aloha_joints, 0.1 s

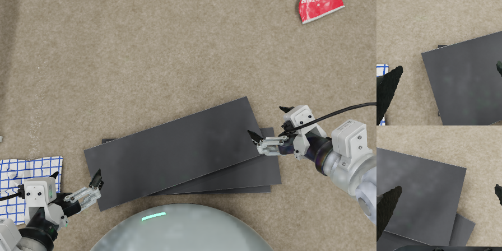R joints -87 57 27 105 14 -33 -22, 381 -238 170, 56 34 -75, 47 -88 -5, 101. L joints 103 -67 -22 -118 -28 31 -14, 300 205 163, 63 -12 -76, -7 -99 9, 101. Camera 287 -38 732, 17 -3 -99, -9 -100 2
[1.790, -1.170, -0.381, -2.056, -0.482, 0.542, -0.239, 1.00, -1.516, 0.995, 0.473, 1.839, 0.245, -0.575, -0.388, 1.00]

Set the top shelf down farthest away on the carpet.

[1.772, -1.179, -0.360, -2.012, -0.493, 0.562, -0.229, 1.00, -1.454, 0.969, 0.411, 1.766, 0.272, -0.599, -0.414, 1.00]
